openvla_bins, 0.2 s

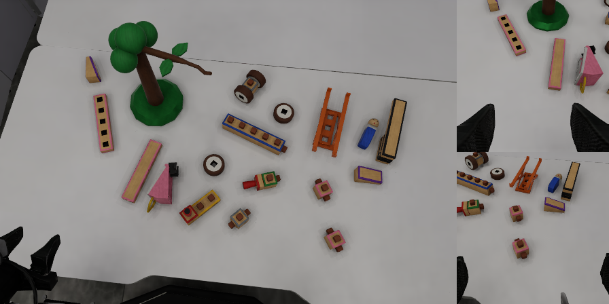R 265 260 568, 0 -62 78, 100 -1 -1, 100. L -317 144 610, 14 -47 87, 98 18 -6, 57. Camera 870, 0 -35 -94

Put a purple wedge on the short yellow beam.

128 128 128 128 128 128 255 123 97 147 109 121 113 143
